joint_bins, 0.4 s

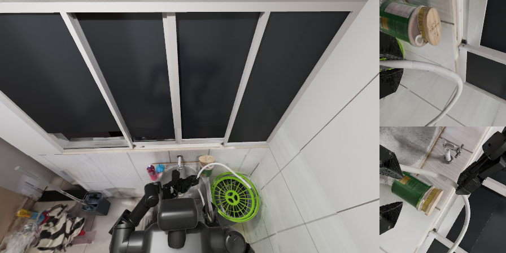R joints 67 -36 17 -135 25 -7 -44, 225 -191 190, 99 5 -10, 9 -87 49, 39. L joints -14 23 -32 -134 64 53 19, 379 -129 261, 47 -82 -33, -73 -58 37, 13. Camera -56 -43 1318, 65 -3 -76, -4 -100 1

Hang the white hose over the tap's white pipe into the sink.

134 125 124 128 127 124 125 108 106 148 148 137 149 145 100 0
